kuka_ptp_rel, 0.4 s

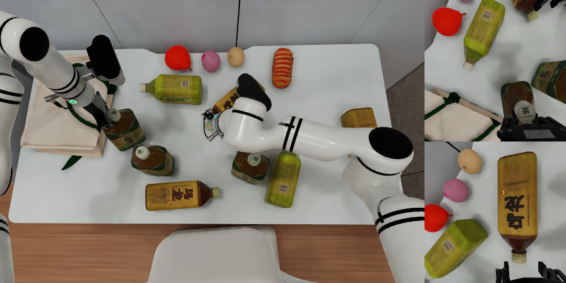R joints 72 106 40 67 55 -63 -60, 403 21 93, 27 22 -94, -71 -61 -35, 53. L joints -54 -81 97 62 -61 -108 44, 393 283 200, -1 0 -100, -93 -38 1, 29. Camera 155 -6 848, 25 4 -97, -1 -100 -4

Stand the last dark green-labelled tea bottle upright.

R: GRIP(53.4)
L: PTP_REL {A1 0.10, A2 -0.07, A3 -0.12, A4 0.12, A5 0.02, A6 0.04, A7 -0.04}
L: GRIP(0.5)
